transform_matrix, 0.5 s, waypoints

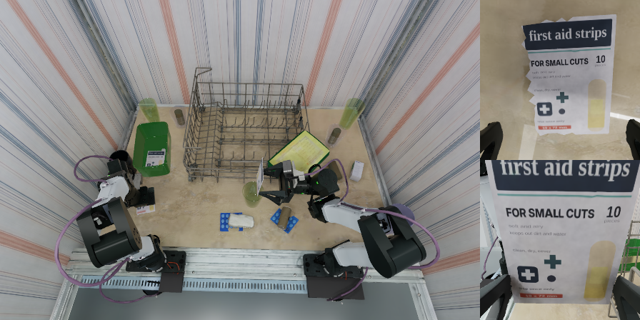R 198 -49 252, 0 99 11, 100 0 -2, 74. L 206 405 41, 14 6 -99, 25 -97 -2, 90. Camera -165 10 952, 54 1 -84, 2 -100 0
right matrix: 0.022 1.000 -0.003 0.198 -0.106 0.005 0.994 -0.049 0.994 -0.021 0.106 0.252; gripper: 0.074
left matrix: 0.958 0.247 0.145 0.206 0.241 -0.969 0.057 0.405 0.154 -0.020 -0.988 0.041; gripper: 0.090

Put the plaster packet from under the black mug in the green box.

right matrix: 0.022 1.000 -0.004 0.198 -0.106 0.006 0.994 -0.049 0.994 -0.022 0.106 0.252; gripper: 0.069
left matrix: 0.945 0.269 0.187 0.222 0.265 -0.963 0.048 0.402 0.193 0.004 -0.981 0.025; gripper: 0.091
